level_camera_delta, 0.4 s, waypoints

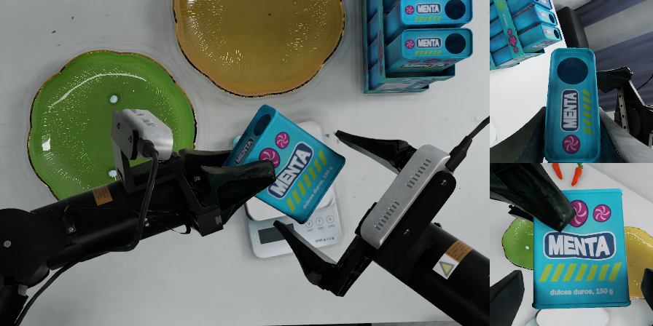R 59 519 -20, -70 51 49, 56 -3 83, 99. L -3 508 -2, 90 31 30, 40 -87 -30, 34. Camera 805, -2 100 0, 100 2 0

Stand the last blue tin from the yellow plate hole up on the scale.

R516491486498499499501 L505523497517512513494
